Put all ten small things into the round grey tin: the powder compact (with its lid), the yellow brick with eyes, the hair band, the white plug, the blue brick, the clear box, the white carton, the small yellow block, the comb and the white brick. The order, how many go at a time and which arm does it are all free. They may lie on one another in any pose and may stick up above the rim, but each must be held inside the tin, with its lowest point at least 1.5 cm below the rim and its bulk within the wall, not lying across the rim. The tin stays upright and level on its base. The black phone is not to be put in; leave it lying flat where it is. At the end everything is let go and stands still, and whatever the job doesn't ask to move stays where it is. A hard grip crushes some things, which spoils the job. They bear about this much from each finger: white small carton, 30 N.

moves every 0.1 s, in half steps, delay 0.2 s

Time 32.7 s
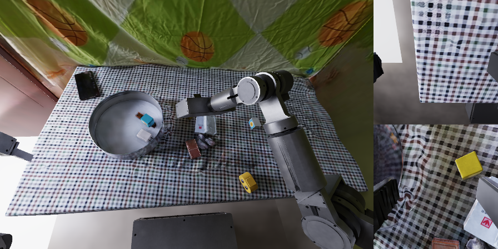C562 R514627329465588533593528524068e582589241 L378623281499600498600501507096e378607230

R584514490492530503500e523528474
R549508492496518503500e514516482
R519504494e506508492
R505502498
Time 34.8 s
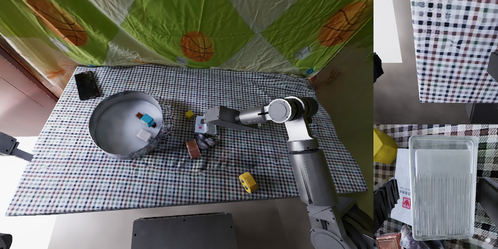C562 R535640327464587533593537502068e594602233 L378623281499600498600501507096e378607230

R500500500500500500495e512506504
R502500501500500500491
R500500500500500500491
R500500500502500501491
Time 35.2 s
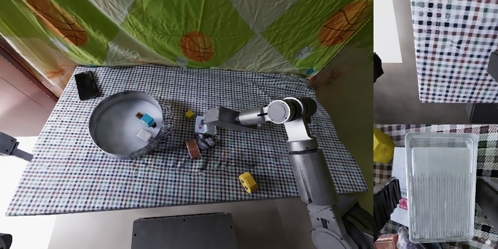C562 R535641327464587533593537502060e595602233 L378623281499600498600501507096e378607230

R500500500502500501491
R501500498500500500491
R500500500500500500491
R500500500500500500495
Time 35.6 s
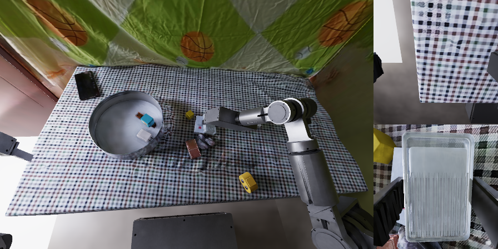C562 R535641327464587534593538502052e596603233 L378623281499600498600501507096e378607230

R500500500500500500495
R500488500500500500495
R500476500500500500505
R499472502
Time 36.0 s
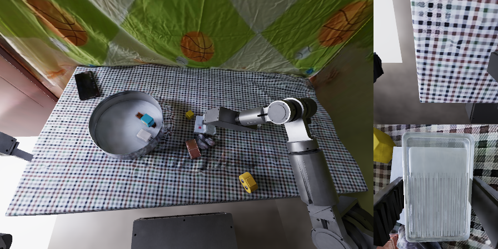C562 R535640327464587534593538502052e596602233 L378623281499600498600501507096e378607230

R500484500
R500496500
hold
hold
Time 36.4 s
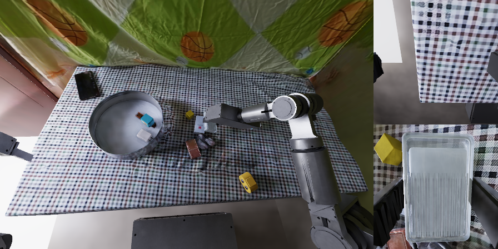C562 R535636327464587534593538502052e594601235 L378623281499600498600501507096e378607230

R471492499502492501500e490492506
R398470492508472502500e467472519
R321442479516450504500e440448532
R283422461521438504500e426432538
R292420450524438501500e428426534
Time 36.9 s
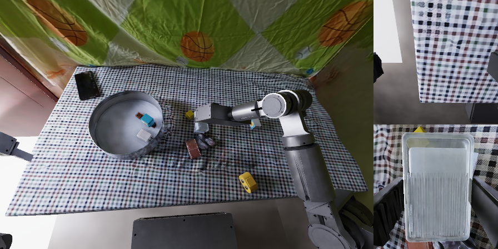C562 R520632325458585532591538518052e590597237 L378623281499600498600501507096e378607230

R333432449523446499500e439432527
R400458463514466498500e462456516
R462482487505488498500e486482506
R494496499
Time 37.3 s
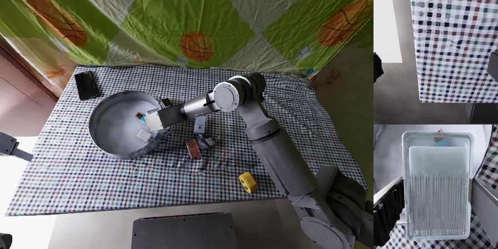C562 R481618316446581525575532558052e577584243 L378623281499600498600501507096e378607230

hold
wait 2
R490502497502498501500e498500499
R466508491504492502500e492490503
R439518482506484501500e483476507
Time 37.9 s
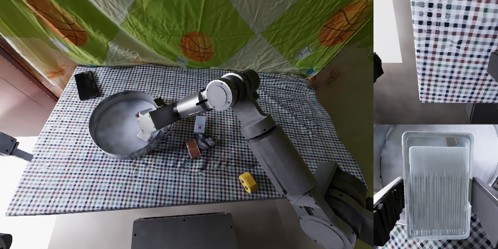C562 R478617315446580524573531561052e575582244 L378623281499600498600501507096e378607230

R424528476510480498500e477466510
R422536473511480497500e473460513
R428542474511480497500e473456513
R441542478512482495500e474456511
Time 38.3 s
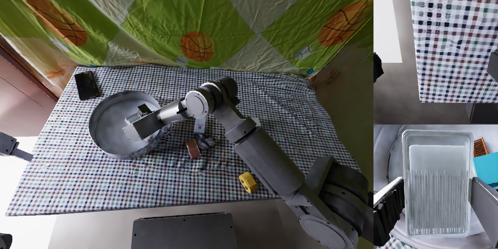C562 R465622311443579522565527571052e572577245 L378623281499600498600501507096e378607230

R457540482510486494500e477460509
R472532490509490496500e483470507
R487520495505496498500e490484502
R496506498e496496500
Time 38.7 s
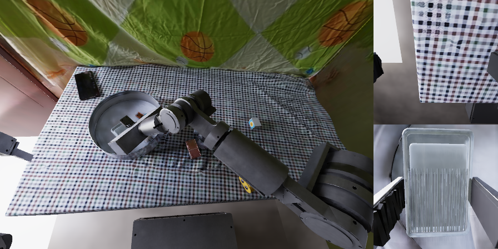C562 R454631307443579522557519580052e567569248 L378623281499600498600501507096e378607230

hold
hold
hold
hold
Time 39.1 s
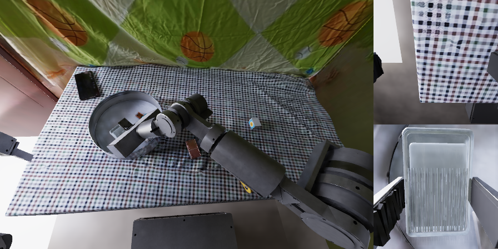C562 R453633307443579523556517581052e566567248 L378623281499600498600501507096e378607230

R500512500
R500524500
R500522500
R500516500
R500508500500498500514
R500500500500498500512
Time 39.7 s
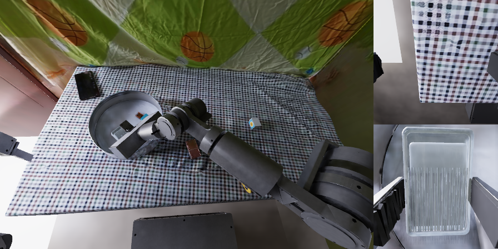C562 R453637307443579523557517581052e565566248 L378623281499600498600501507096e378607230

hold
hold
hold
hold
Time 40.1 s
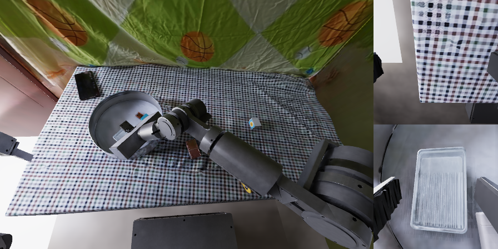C562 R452637306443579522556517581065e565566248 L378623281499600498600501507096e378607230

R500488500
R500476500
R500474500
R500474500
R502474501
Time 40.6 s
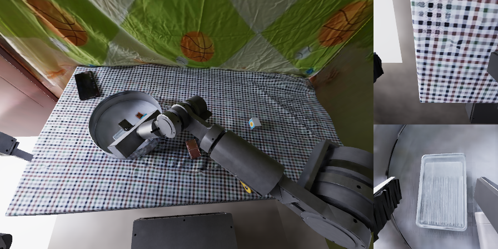C562 R452634306443579522556518581065e565567248 L378623281499600498600501507096e378607230

R502474501
R500474500
R499472502
R501472503
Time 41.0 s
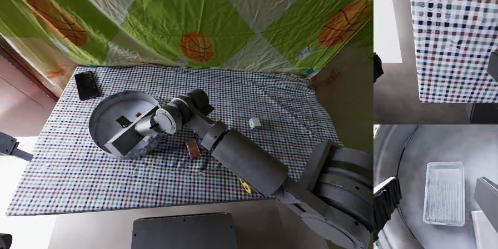C562 R452627306443579522556518581065e566567248 L378623281499600498600501507096e378607230

R500472500
R500472500
R499472502
R499472502
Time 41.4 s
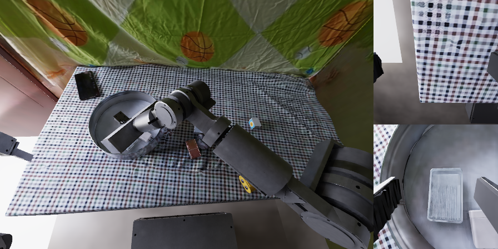C562 R453622306443579522556518581065e566567248 L378623281499600498600501507096e378607230

R500478500500500500495
R500484500500500500495
R500492500500502500492
R500498500500502500493
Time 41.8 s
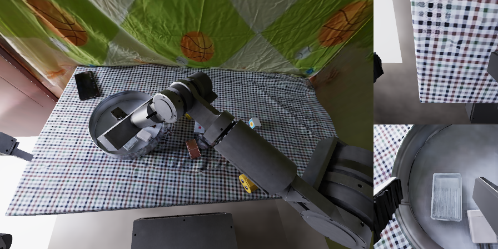C562 R453617306443579522556518581061e565566249 L378623281499600498600501507096e378607230

hold
hold
hold
R508502506e504502502
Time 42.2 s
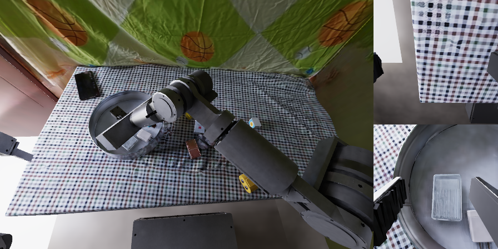C562 R452616306443579522556518581055e566566249 L378623281499600498600501507096e378607230

R531506523498504499500e514516507
R565514543495510497500e531532514
R601522562491514495500e547548518
R636530576492518494500e563560517
R670538580491524491500e578572516
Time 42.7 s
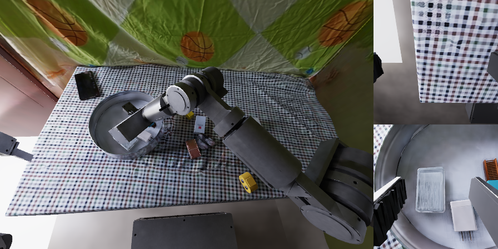C562 R466619314446581523561520576055e572573251 L378623281499600498600501507096e378607230

R701544578489526490500e589578511
R727546571493528487500e600580503
R744546555495530484500e608578496
R752538537496532482500e611570490
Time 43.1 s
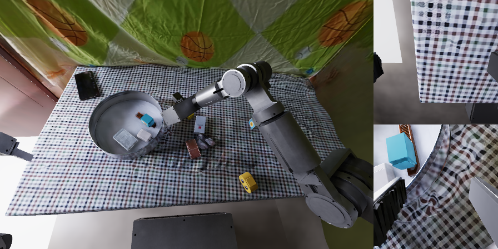C562 R501625329455586525574519565055e587586253 L378623281499600498600501507096e378607230

R747530519496530482500e609562485
R732522501497528480500e602552481
R704512489499524481500e593540481
R667504483499520484500e579530483
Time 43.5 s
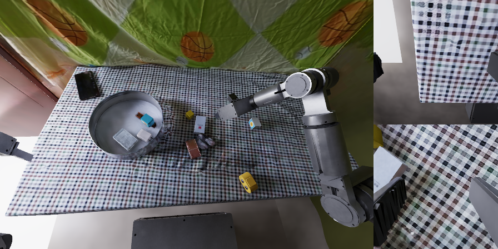C562 R553632335474592530588510546055e609600251 L378623281499600498600501507096e378607230

R624502483499514488500e559520486
R572500488499508493500e534512491
R527500496e513504496
R504500500
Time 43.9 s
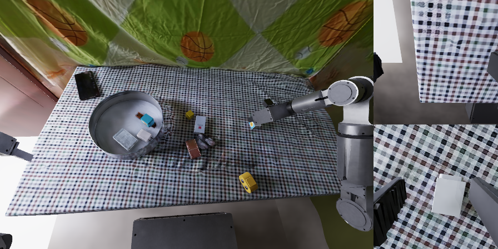C562 R586633331488594532594501534055e624606248 L378623281499600498600501507096e378607230

hold
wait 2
R500512500500508500500
R499522502500514500500
R498520499500510500500
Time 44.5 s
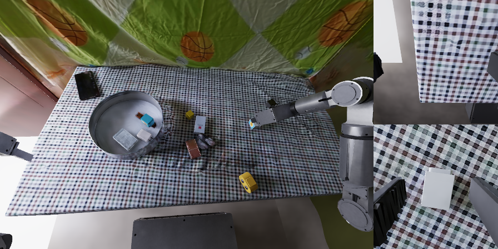C562 R587634331489594532595500531055e625607247 L378623281499600498600501507096e378607230

R498518499
R498520499
R499520497
R501518498
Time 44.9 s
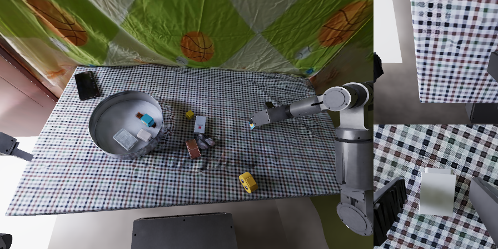C562 R586638331491594533596500527055e625608245 L378623281499600498600501507096e378607230

R500516500
R498514499
R498512499
R500510500
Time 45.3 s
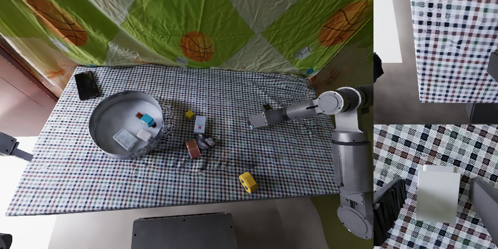C562 R586642331491594533596500527055e625609243 L378623281499600498600501507096e378607230

R501510498
R501508498
R500504500500500500473
R498500499500500500473
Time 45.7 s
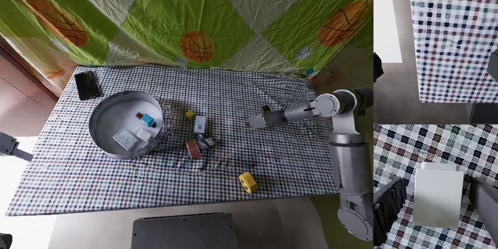C562 R586644331491594533596500527055e625609242 L378623281499600498600501507096e378607230

R498500499500500500490
hold
hold
hold
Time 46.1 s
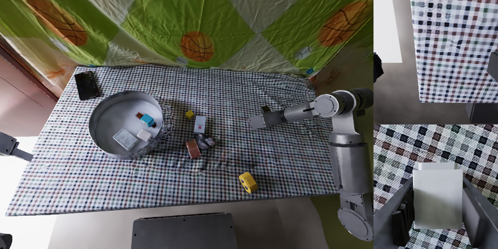C562 R586644331491594533596500527031e625609242 L378623281499600498600501507096e378607230

R500488500500500500507
R500476500
R499472502
R499484502
R499494502
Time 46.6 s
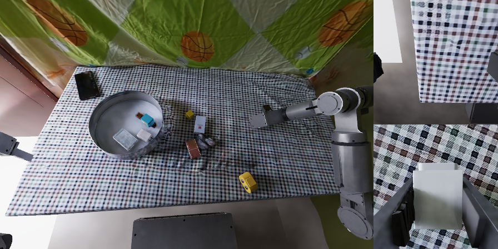C562 R586641331491594533596500527031e625609243 L378623281499600498600501507096e378607230

R500500500
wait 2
R473498504501496503500e487496502
R398496510503484506500e453488507
R301486509509468514500e411474510
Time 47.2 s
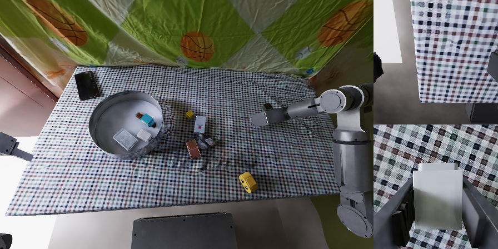C562 R584640332490594533596501528031e620607244 L378623281499600498600501507096e378607230

R225466496513456518500e380458509
R183446472518450518500e363440507
R170424445523446517500e360428499
R189412421524448515500e369422492
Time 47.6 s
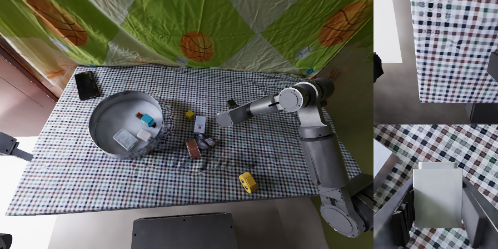C562 R539635332472589536586506551031e604601246 L378623281499600498600501507096e378607230

R238414410523456512500e388426485
R302430417520466508500e417440482
R385456444513478505500e453464487
R457482478505492503500e482486495
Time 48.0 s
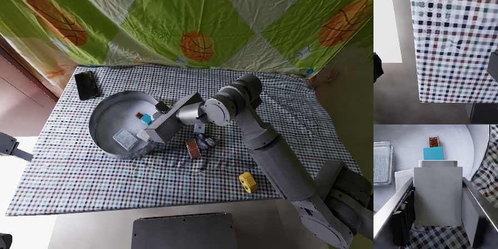C562 R479618316451579537563502578031e580586244 L378623281499600498600501507096e378607230

R493496496
hold
hold
hold
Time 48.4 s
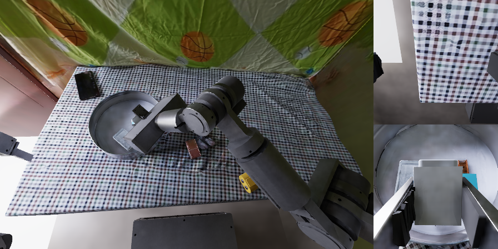C562 R469614312447576537557500582031e574583243 L378623281499600498600501507096e378607230

R501512498
R500524500
R500530500
R501530498
R501528498e515506515
R500526500e517506520
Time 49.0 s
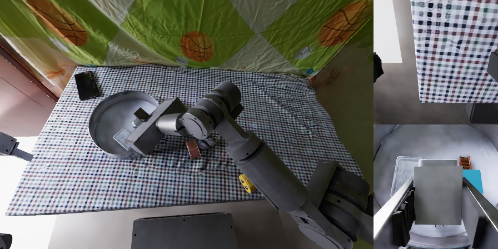C562 R469620311447576537558500582031e576584243 L378623281499600498600501507096e378607230

R503526504
R500528500
R500530500
R500528500
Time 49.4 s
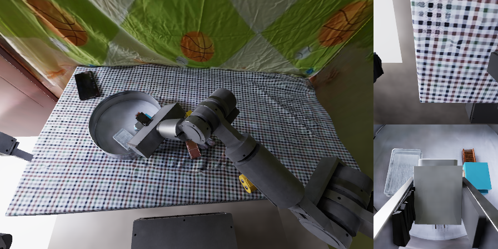C562 R469625311447576537557500582031e578585244 L378623281499600498600501507096e378607230

R501528498
R501528498e512504511
R500522500e512502515
R503516504
